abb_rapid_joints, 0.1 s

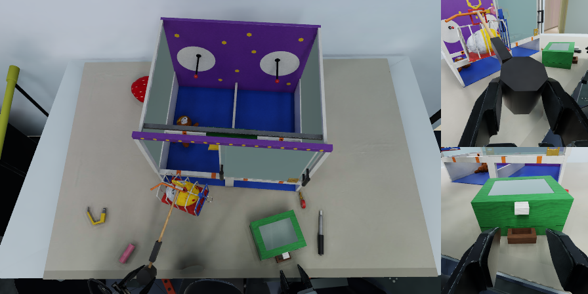R joints 59 -7 -15 -23 27 -28 51, 97 -199 57, 95 24 -18, 25 -97 -1, 50. L joints 70 36 27 -24 -54 -49 -59, 96 196 146, 71 -70 1, -70 -71 -12, 38. Camera 75 -10 1044, 39 1 -92, -2 -100 -1
T_ROB_R: MoveAbsJ [58.5,-7.2,-15.2,-23.3,26.9,-28.2,50.6], vmax, fine, tool0;
T_ROB_R: g_MoveTo 50.4;
T_ROB_L: MoveAbsJ [69.7,36.4,26.8,-24.1,-54.0,-48.9,-58.8], vmax, fine, tool0;
T_ROB_L: g_MoveTo 37.8;

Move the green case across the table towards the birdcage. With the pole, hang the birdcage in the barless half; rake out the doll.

T_ROB_R: MoveAbsJ [56.6,-6.9,-14.9,-22.5,25.3,-28.1,50.1], vmax, fine, tool0;
T_ROB_R: g_MoveTo 8.0;
T_ROB_L: MoveAbsJ [63.1,38.7,25.8,-29.9,-45.4,-39.5,-44.4], vmax, fine, tool0;
T_ROB_L: g_MoveTo 0.0;
